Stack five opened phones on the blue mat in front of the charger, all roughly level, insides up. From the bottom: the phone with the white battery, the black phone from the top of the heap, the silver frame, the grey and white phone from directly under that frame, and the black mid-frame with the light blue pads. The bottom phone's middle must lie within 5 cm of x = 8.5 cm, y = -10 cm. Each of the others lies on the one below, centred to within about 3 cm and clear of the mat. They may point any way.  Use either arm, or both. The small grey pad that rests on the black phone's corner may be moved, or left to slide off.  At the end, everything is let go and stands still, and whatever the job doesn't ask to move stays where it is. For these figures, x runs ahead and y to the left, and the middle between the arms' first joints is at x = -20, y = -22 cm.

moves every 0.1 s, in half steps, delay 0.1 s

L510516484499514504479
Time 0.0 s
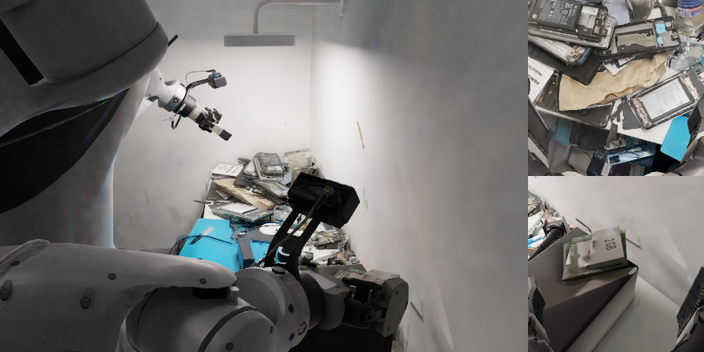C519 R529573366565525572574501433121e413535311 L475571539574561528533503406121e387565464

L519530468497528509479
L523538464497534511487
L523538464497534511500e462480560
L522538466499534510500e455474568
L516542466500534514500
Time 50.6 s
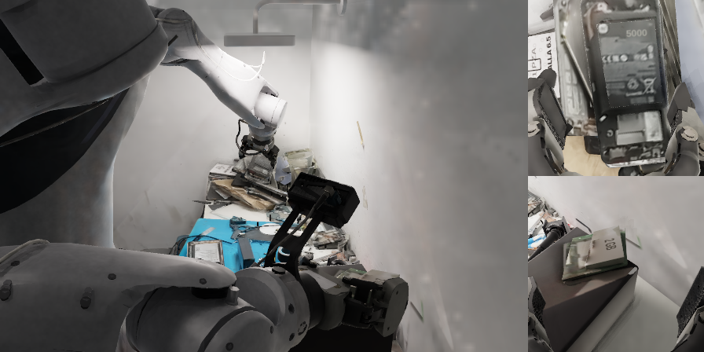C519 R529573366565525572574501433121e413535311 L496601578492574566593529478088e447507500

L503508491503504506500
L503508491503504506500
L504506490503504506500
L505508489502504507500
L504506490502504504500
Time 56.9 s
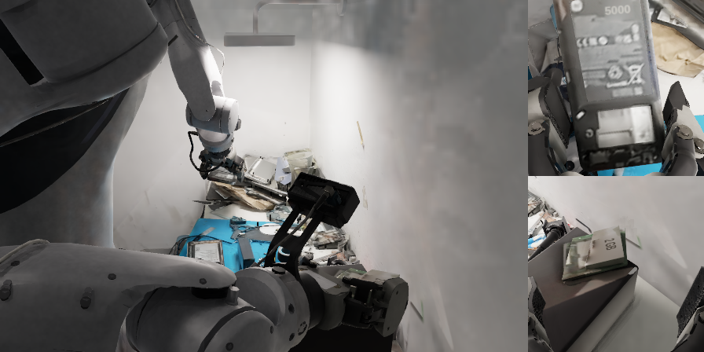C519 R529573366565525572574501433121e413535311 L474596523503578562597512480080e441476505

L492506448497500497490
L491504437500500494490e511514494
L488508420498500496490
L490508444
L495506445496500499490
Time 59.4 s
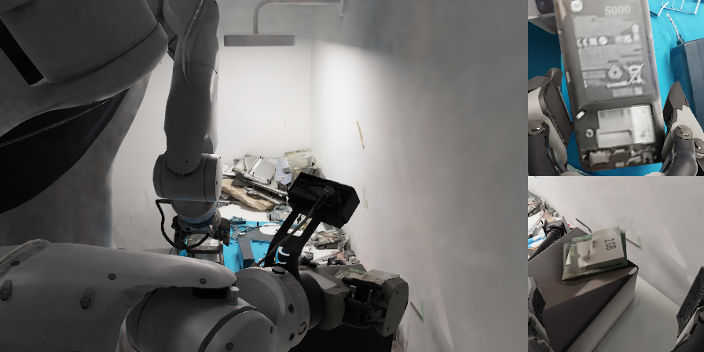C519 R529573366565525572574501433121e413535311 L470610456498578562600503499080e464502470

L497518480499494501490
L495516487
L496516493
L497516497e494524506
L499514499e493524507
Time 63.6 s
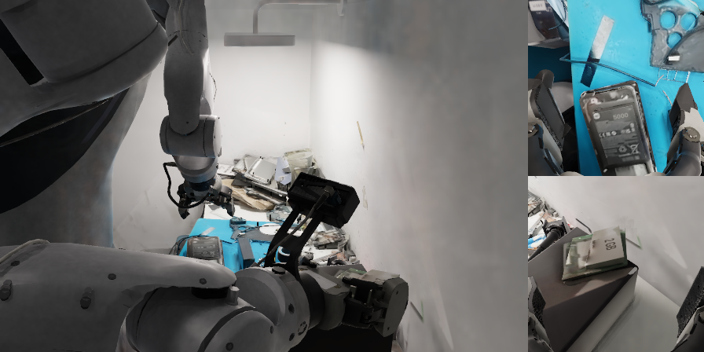C519 R529573366565525572574501433121e413535311 L470602483504585553600501491092e453484493

L500490552496502499500
L500490561493504499500
L499486582494502500500
L500490552
L501490554496500499500
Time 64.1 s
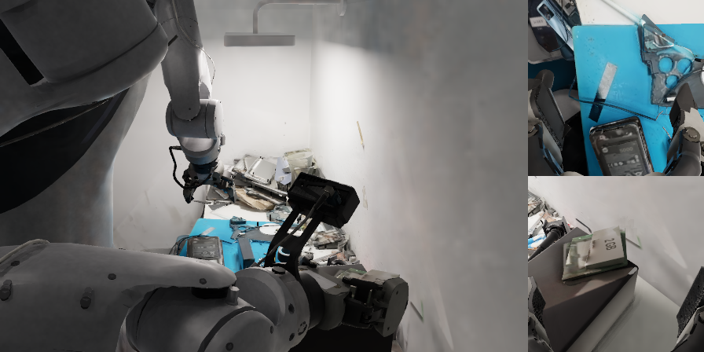C519 R529573366565525572574501433121e413535311 L469600497505587549599501488092e444476501

L504492562493502499500
L503488581494500497500
L503492555
L503492555496500499500e461492526
L507494562492504500500e453492529
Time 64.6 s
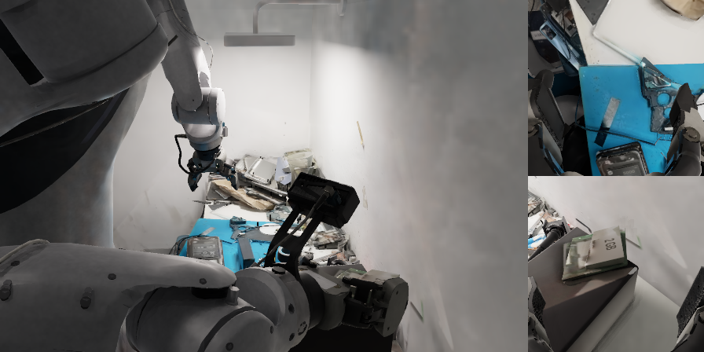C519 R529573366565525572574501433121e413535311 L470599510507590542599499485092e435472508

L509490580493502499500
L504492554
L507492554496500499500
L510494562490502499500
L513490582493500499500
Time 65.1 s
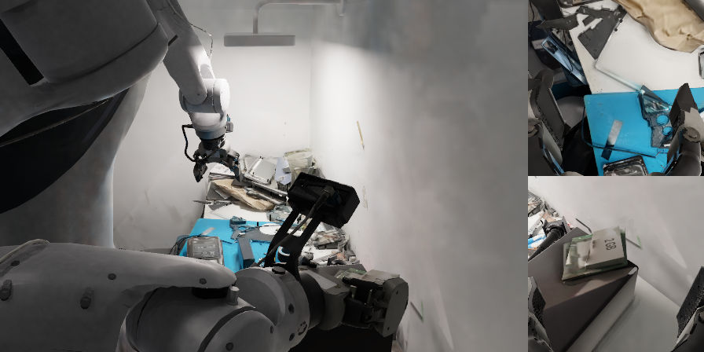C519 R529573366565525572574501433121e413535311 L473597525509593535598498482092e428471512

L507494554
L511494552494502500500
L514496561489504500500
L516494582490500499500e483516515
L508498552e489516512
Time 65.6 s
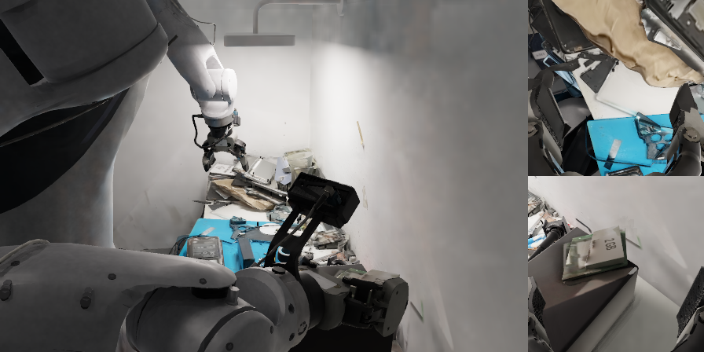C519 R529573366565525572574501433121e413535311 L476596540509596527598496480092e424472514

L514500549494500500500
L524500556489504500500
L528496571490504499500
L517500549494502500500
L516502538496502502500
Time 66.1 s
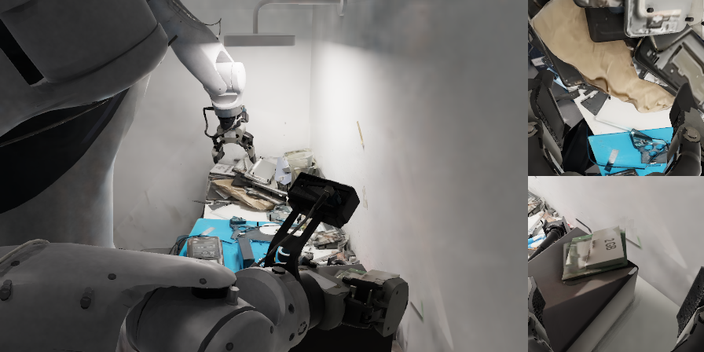C519 R529573366565525572574501433121e413535311 L481596554510598520598495479092e426477515

L519502532493502502500
L518500534494502500500
L513502527
L510502521496502502500
L509502517
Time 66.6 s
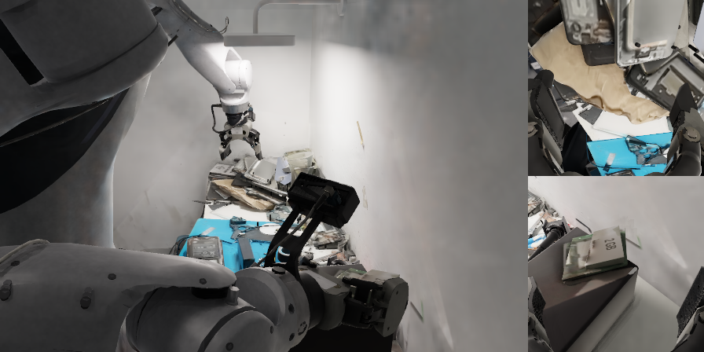C519 R529573366565525572574501433121e413535311 L485596559509599514597494478092e430482514

L509502517e503522503
L507502513499500501500e500520503
L507502510
L506500511497500500500
L507500507
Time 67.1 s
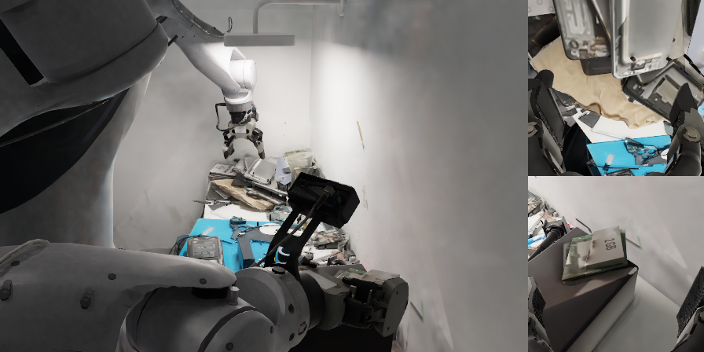C519 R529573366565525572574501433121e413535311 L486596563508599512597495477092e431487514

L506500506
hold
hold
hold
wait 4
L503504500500500503460
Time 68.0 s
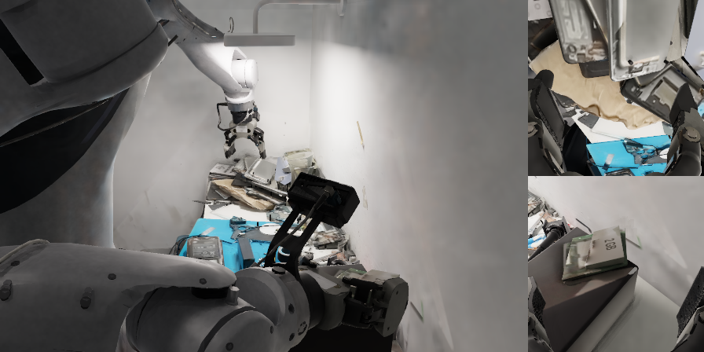C519 R529573366565525572574501433121e413535311 L487596563508599512597495477092e433490513

L506510500502498507460
L506512500503498511460
L506512500503498511474
L503512503503498511485
L502512504503498511495
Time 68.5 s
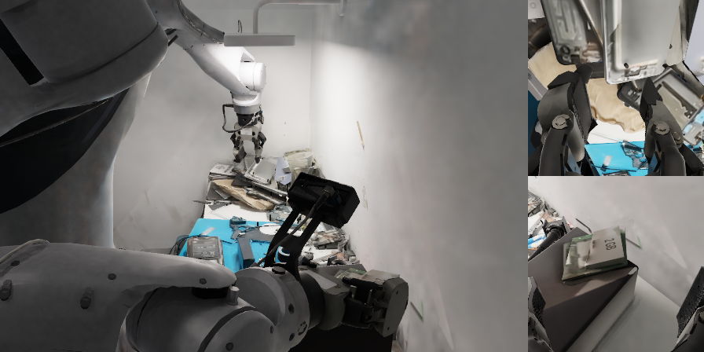C519 R529573366565525572574501433121e413535311 L489598563501599513598501478037e437494511

L500514503502500507500
L499514501
L496514504
L497514503
L497512503
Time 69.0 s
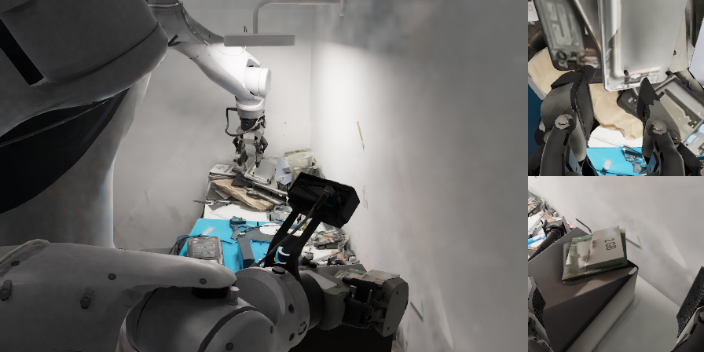C519 R529573366565525572574501433121e413535311 L489602563498599513598505478034e440500508

L497512500
L500512500
L500514500
L500510500
L499510499
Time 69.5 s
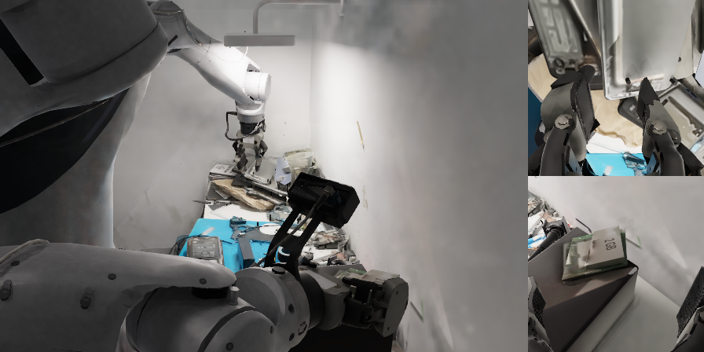C519 R529573366565525572574501433121e413535311 L489605564497599514597506478034e440504507

L501512499
L501512499
L501508499
L500504500
L501504499
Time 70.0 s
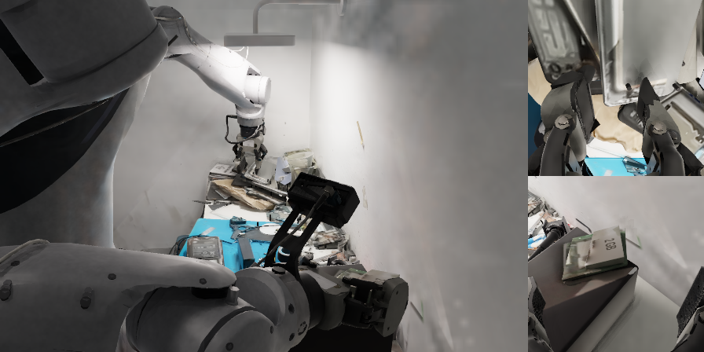C519 R529573366565525572574501433121e413535311 L489607564497599514597506478034e440506507

hold
hold
hold
hold
L500500500500498500476
L500500500500500500476
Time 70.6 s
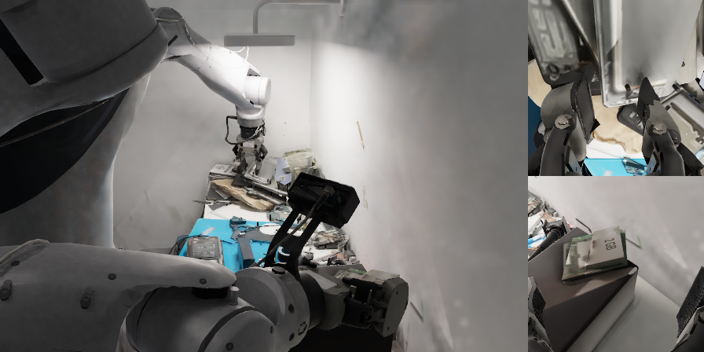C519 R529573366565525572574501433121e413535311 L489607563497599514598506479025e440506507

L500500500500500500485
L500500500500500500486
L500500500500500500486
hold
L500496500
L500490500
L497486500498500496490
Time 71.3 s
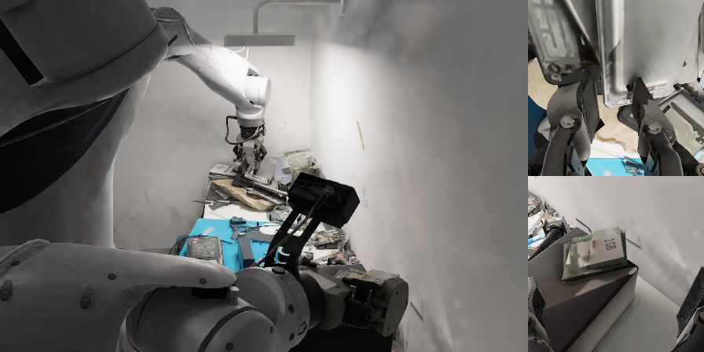C519 R529573366565525572574501433121e413535311 L489607563497599513597506478024e439504508

L494482503500500492490
L490474502498500487490
L490470496495502482490
L493466490495502479490
L491466486494502478490
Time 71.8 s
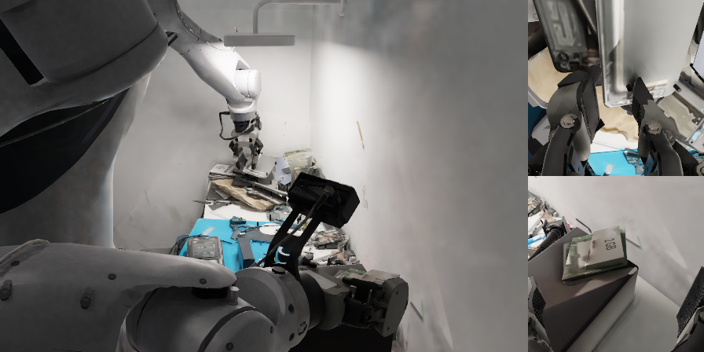C519 R529573366565525572574501433121e413535311 L487602562510599512597493477024e434493513

L497476489494500486490
L496490499
hold
hold
hold
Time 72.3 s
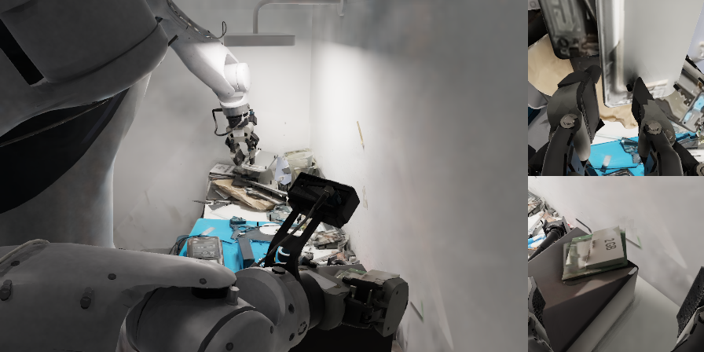C519 R529573366565525572574501433121e413535311 L487599561516598509596486476024e427487516

L484496476
L466494451
L458492437500500497490
L472494462
L475496460
L472494448499500499490
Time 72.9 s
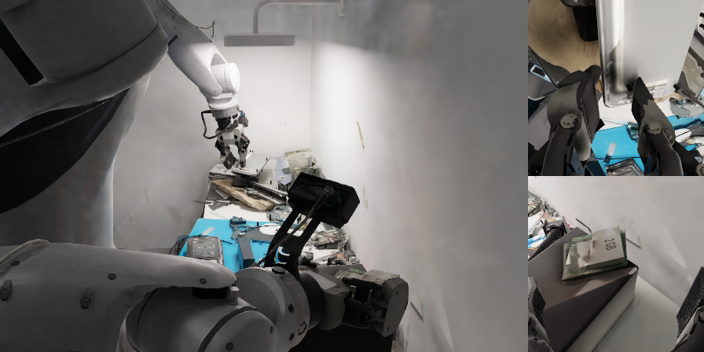C519 R529573366565525572574501433121e413535311 L481598550517598510596485477024e420479518

L466496431e445484514
L476496458e458496512
L486496454
L482494444500500497490
L476496427
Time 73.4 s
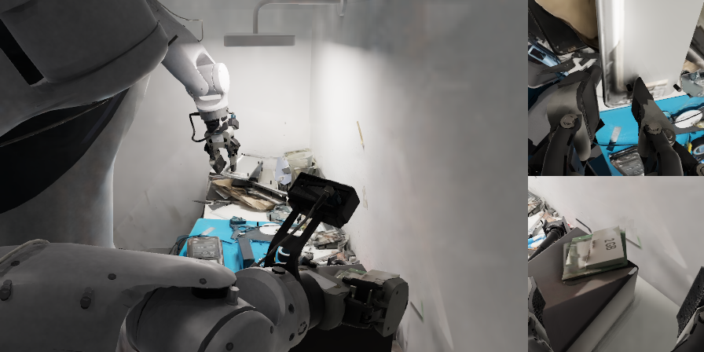C519 R529573366565525572574501433121e413535311 L474597536518598509596484477024e410476520

L485496455
L486498456499502499490
L483498445
L476498427e469506506
L485498455e475508506
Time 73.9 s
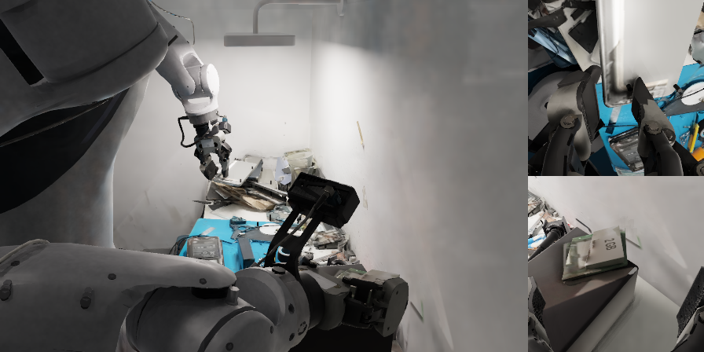C519 R529573366565525572574501433121e413535311 L470596523519598509596483476024e406475521

L490498452497500497490
L487500441
L483500423497500497490
L489500451
L489502451
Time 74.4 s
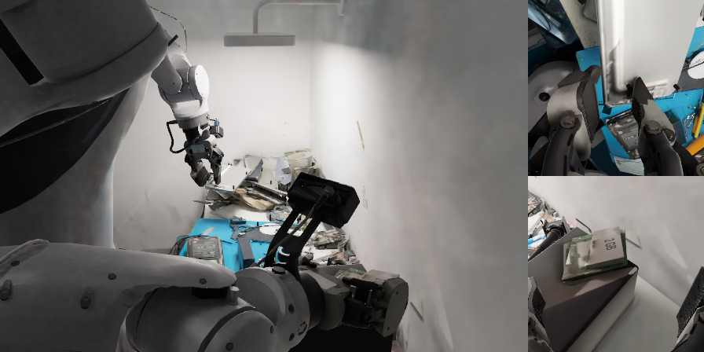C519 R529573366565525572574501433121e413535311 L467596509521598508595482477024e402476522

L490500441
L486502423
L490502452e500512503
L492502451499502499490e503516503
L492502439
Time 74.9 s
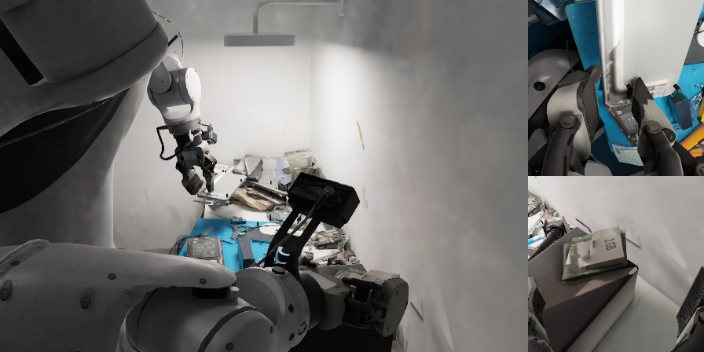C519 R529573366565525572574501433121e413535311 L464596496521597508595481477024e404478522

L485504420496502499490
L492504448
L490504449
L493504438
L488506420499502499490
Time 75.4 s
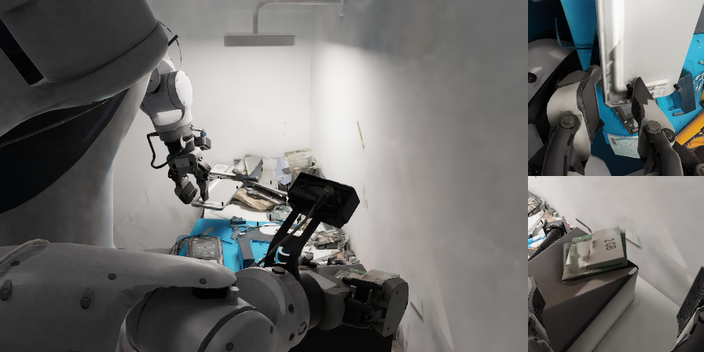C519 R529573366565525572574501433121e413535311 L462596482523597507595479478024e409481522

L492506451e524522498
L490508449e525528497
L494508439499500499490
L490510418
L492508451
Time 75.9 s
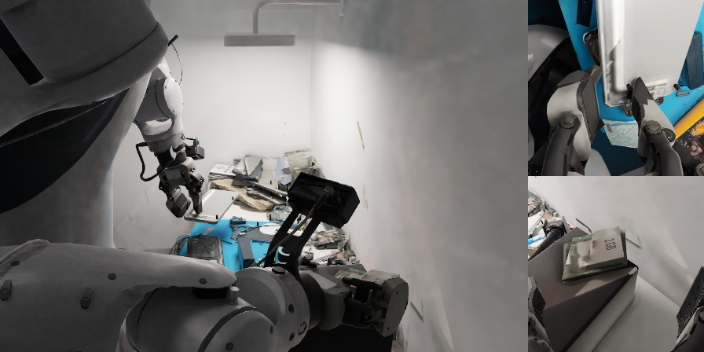C519 R529573366565525572574501433121e413535311 L461598465524597507595478478024e420489519

L493512449499502499490
L496516441
L490520421497504497490
L493514449
L494522463
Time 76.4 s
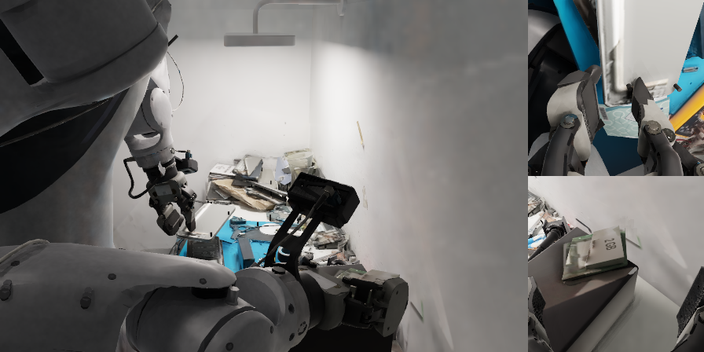C519 R529573366565525572574501433121e413535311 L459601453526596505594476477024e431497515

L499530469499500499490
L498532465e518548481
L498526473500500497490e512542484
L498522476
L498518482
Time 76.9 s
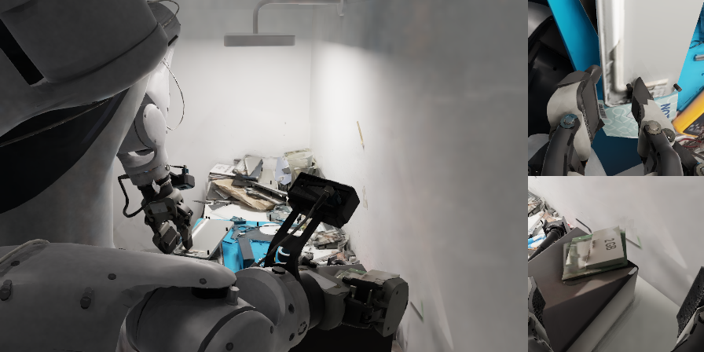C519 R529573366565525572574501433121e413535311 L459608445528596505594474477024e436506510

L500516492
L503514497
L500514500
L497516500
L497516500
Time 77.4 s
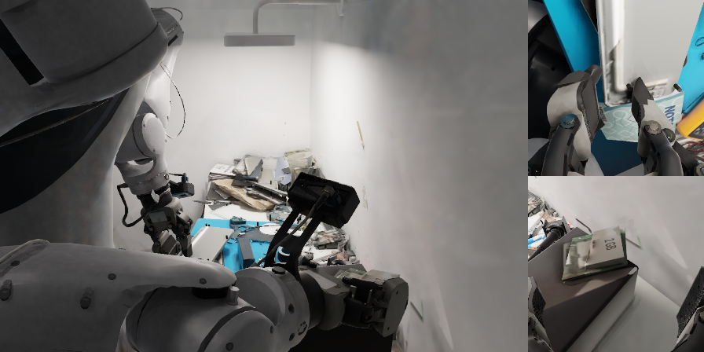C519 R529573366565525572574501433121e413535311 L459611444528596505594474477024e437509509

L500514500
L500510500
L500504500
L497502500
hold
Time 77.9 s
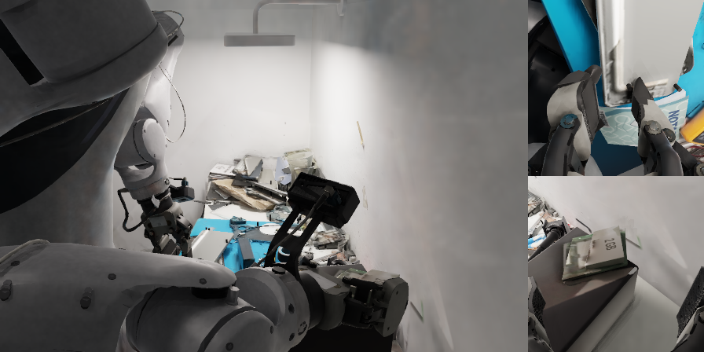C519 R529573366565525572574501433121e413535311 L459613444528596505594474477024e437510508

hold
L500502500499500499514
L500502500499500499513
L499502501500500500510
hold
hold
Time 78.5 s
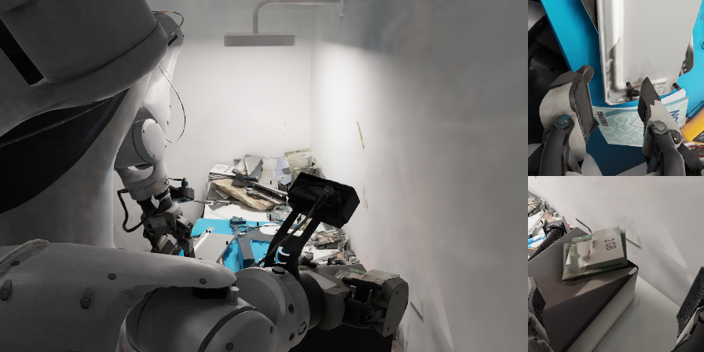C519 R529573366565525572574501433121e413535311 L459613444529596504594473477036e437510508

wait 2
L500492500
L500484500
L501472501
L503464500
L508464527510500501540
L510468556518500504540
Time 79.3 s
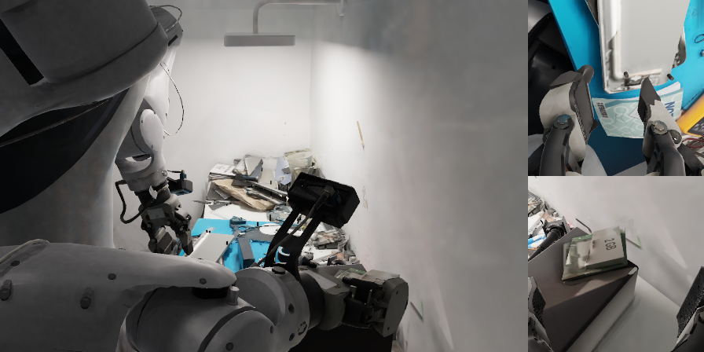C519 R529573366565525572574501433121e413535311 L458607446527596507594475476048e436506510

L514470566520498502531
L513476568516498501511
L510482571513500501500
L506486575511500503500
L505490549507498501500
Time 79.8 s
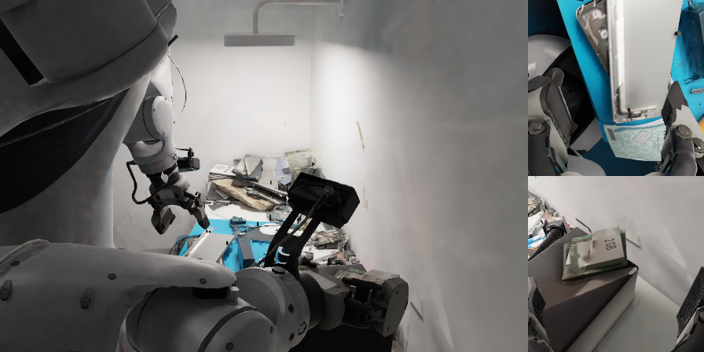C519 R529573366565525572574501433121e413535311 L460603461525595519595481474079e433498513

L507492551507498501500
L504492565509500503500
L509490580511498500500
L508492555508498500500
L507494554506498500500
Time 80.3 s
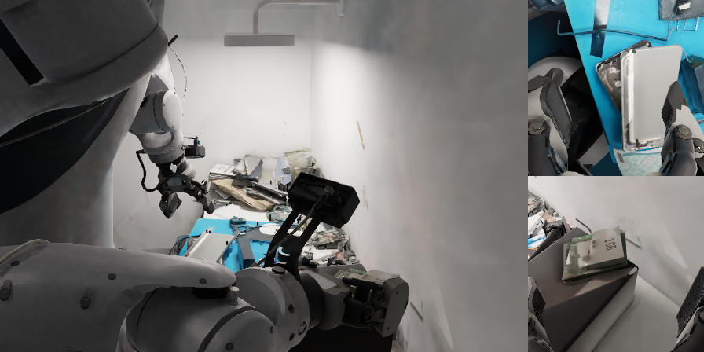C519 R529573366565525572574501433121e413535311 L461601476523594526595484473079e426491517

L507494565504500501500
L509492580507498501500
L508492555507498501500
L507494554506498500500
L507494565504498501500e461490512
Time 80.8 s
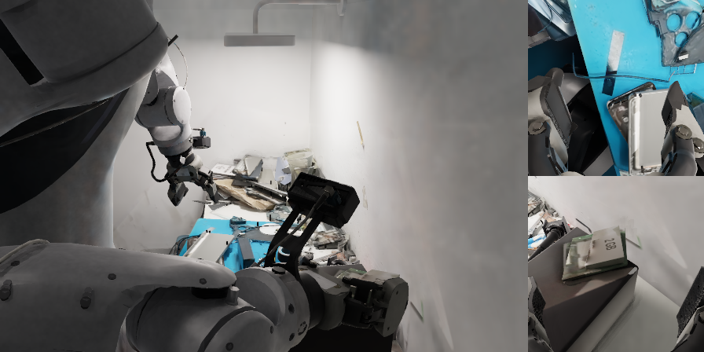C519 R529573366565525572574501433121e413535311 L462600491522593530595487472079e418485520

L509494580507496501500
L508494555
L507494554504498501500
L509496566504500501500
L512494580507498501500
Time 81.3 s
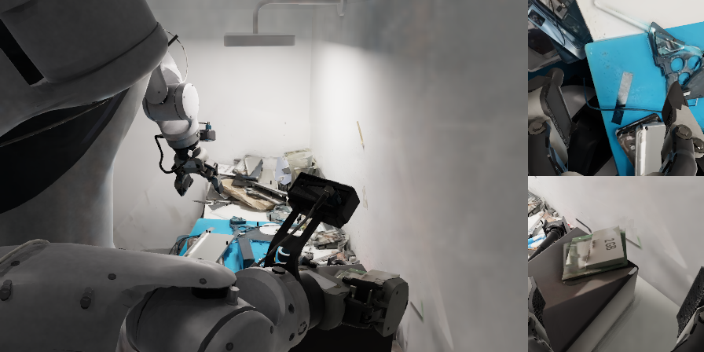C519 R529573366565525572574501433121e413535311 L464599506520592533596489473079e411483522

L505494555
L510494554
L510496565503500503500
L512494580506498503500
L510496554e490500502
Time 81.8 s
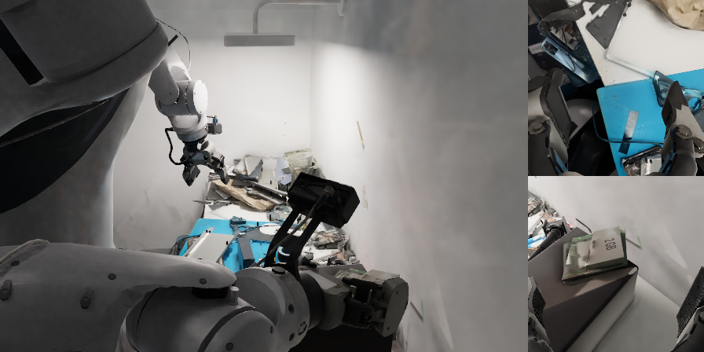C519 R529573366565525572574501433121e413535311 L466598522518592536596492473079e407481522

L510496554504498501500
L513498562
L516496576504498501500
L510496554
L513496553504498501500
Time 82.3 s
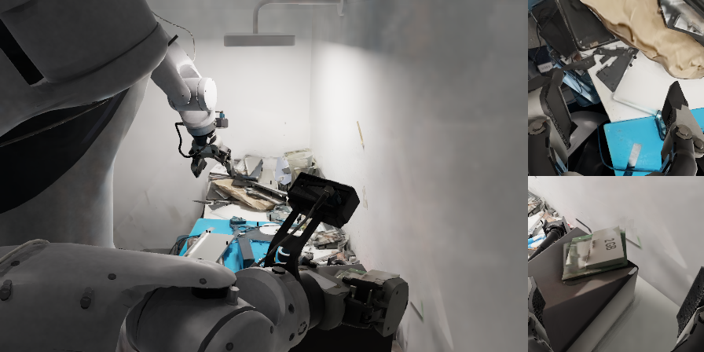C519 R529573366565525572574501433121e413535311 L468598535516591538596494474079e407480522

L516496562
L519496576504498501500
L512498551
L515498551503500503500
L520500560502500504500
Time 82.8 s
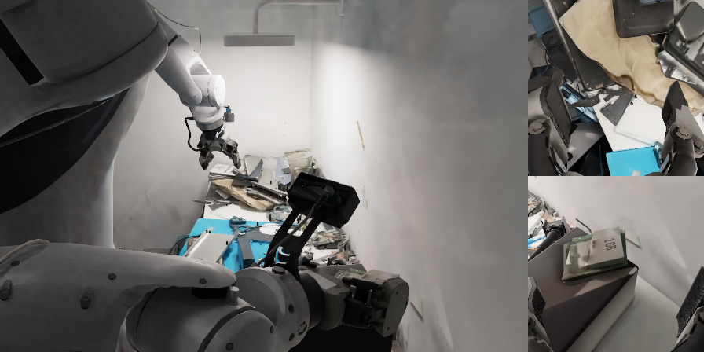C519 R529573366565525572574501433121e413535311 L472598550514591539597496475079e411481521

L524498576
L515500551504498501500
L515500548
L524502556502500504500
L528498569
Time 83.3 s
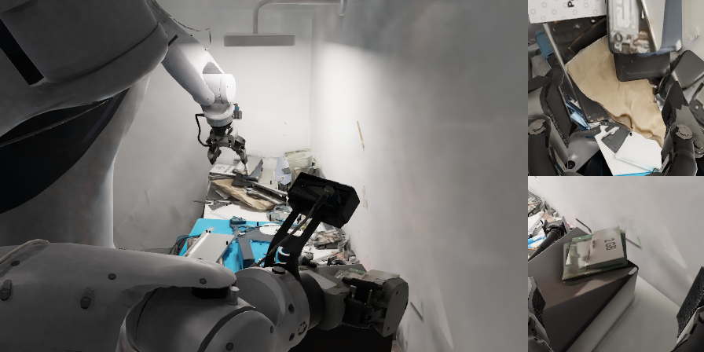C519 R529573366565525572574501433121e413535311 L476598563512590541597498476079e416483520

L521500548503498503500
L518500536
L522502532
L522500532503500503500
L518500525
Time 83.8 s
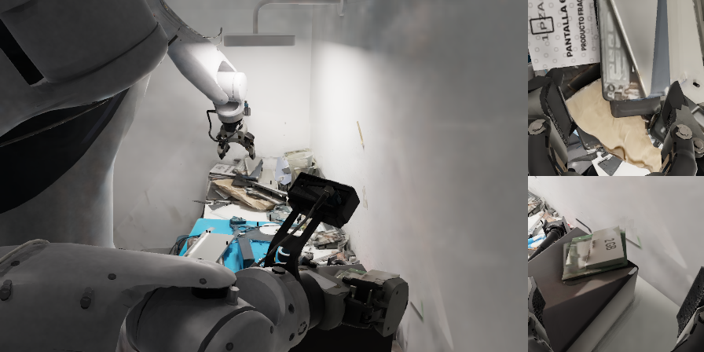C519 R529573366565525572574501433121e413535311 L482598575509590542597501477079e424488518

L516500518
L512500517
L510502513
L509500511
L509500511
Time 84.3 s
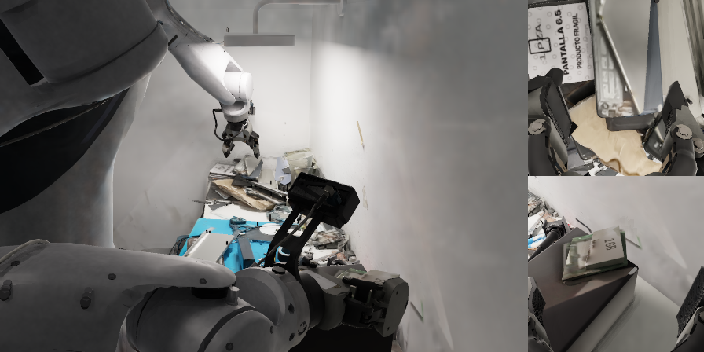C519 R529573366565525572574501433121e413535311 L484598579509590543597502477079e428491516

L509500511
L507500510501500501500
L506500506
L504500501
hold
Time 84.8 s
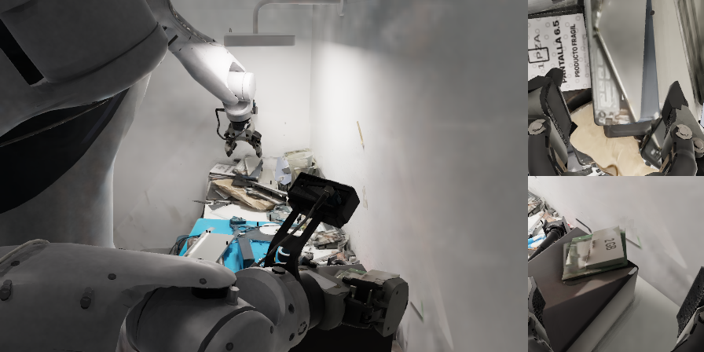C519 R529573366565525572574501433121e413535311 L485598581508590543597502477079e430493515

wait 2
L500504503502500504500
L500508506503500506500
L500512506504500507500
L497512506504500507500
L497512506506500506500
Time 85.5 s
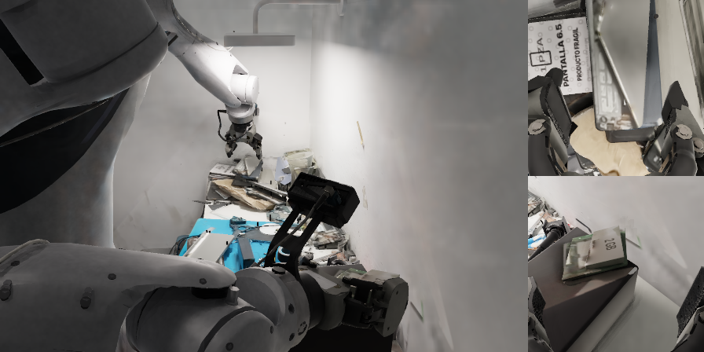C519 R529573366565525572574501433121e413535311 L485600582504589546597507477079e433496514

L497512506506500506500
L499508504
L500510503
L500510503501500501500
L501514499502500504500
